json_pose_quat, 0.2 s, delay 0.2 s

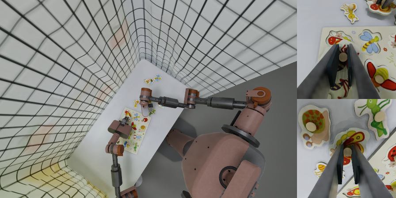R 469 -67 34, -1 0 -100, -68 73 0, 11. L 534 80 52, 14 -63 -76, -98 -21 -1, 11. Camera 398 -6 1213, 7 -11 -99, -83 -57 0
{"right": {"position": [0.469, -0.067, 0.034], "rotation": [0.004, 0.368, -0.930, -0.001], "gripper": 0.011}, "left": {"position": [0.534, 0.080, 0.052], "rotation": [0.214, 0.728, -0.592, 0.272], "gripper": 0.011}}

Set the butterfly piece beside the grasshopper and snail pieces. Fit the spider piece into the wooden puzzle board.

{"right": {"position": [0.472, -0.061, 0.020], "rotation": [0.003, 0.370, -0.929, -0.001], "gripper": 0.000}, "left": {"position": [0.536, 0.120, 0.039], "rotation": [0.216, 0.727, -0.595, 0.266], "gripper": 0.000}}
